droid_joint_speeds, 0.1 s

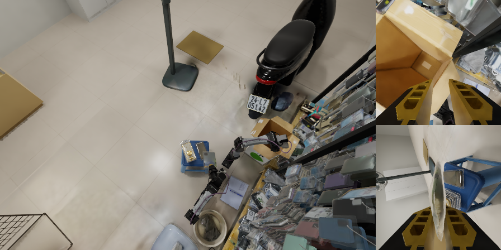R joints 87 39 40 -37 -45 67, -106 -11 244, -68 61 -42, 26 -33 -91, 11. L joints 41 82 99 -78 5 8, 249 429 305, 41 25 -88, 52 -85 1, 28. Camera -58 -395 1801, -25 34 -91, 80 60 0

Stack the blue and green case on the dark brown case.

[0.45, 0.53, -0.04, 0.66, -0.02, 0.04, 1.00, 0.00, 0.00, 0.00, 0.00, 0.00, 0.00, 0.70]
